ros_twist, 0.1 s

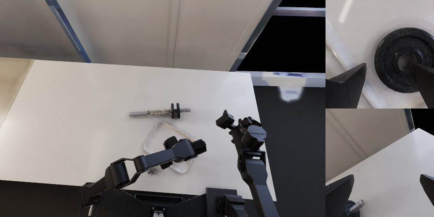R 358 -306 246, 92 -1 -39, -21 -86 -46, 85. L 208 -70 39, 12 12 -99, 51 -86 -4, 54. Camera 58 -8 914, 43 2 -90, 7 -100 1

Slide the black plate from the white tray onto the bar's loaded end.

right_twist: {linear: {x: 0.000, y: 0.000, z: 0.000}, angular: {x: 0.00, y: 0.00, z: 0.00}}
right_gripper: {position: 0.086}
left_twist: {linear: {x: -0.004, y: 0.003, z: -0.014}, angular: {x: 0.00, y: 0.00, z: 0.00}}
left_gripper: {position: 0.054}
